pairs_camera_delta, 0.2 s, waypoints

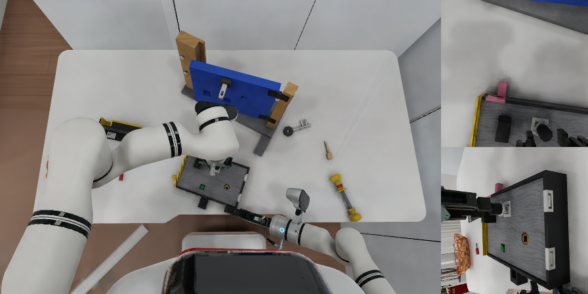R 32 191 824, -82 -15 55, 47 38 80, 22. L -14 50 801, -1 25 97, 99 13 -2, 34. Camera 872, 1 -25 -97

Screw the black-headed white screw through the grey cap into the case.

R: position x=+0 y=+0 z=+0 grip=-1 | L: position x=+1 y=+0 z=+0 rotation rx=+0.3 ry=-6.0 rz=-23.2 grip=-1
